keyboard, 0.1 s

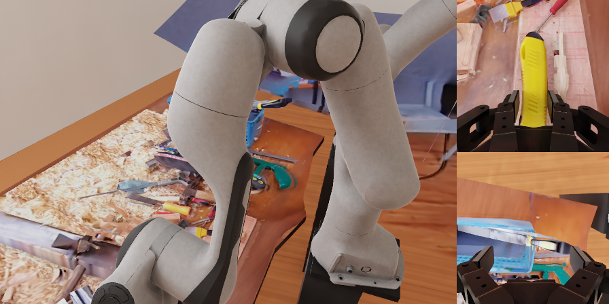R 126 509 1083, 2 100 -1, 94 -2 -33, 85. L -107 763 424, 16 82 54, 91 8 -40, 32. Camera 808, 0 65 76, 100 0 0

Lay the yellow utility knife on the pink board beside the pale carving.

L> x32
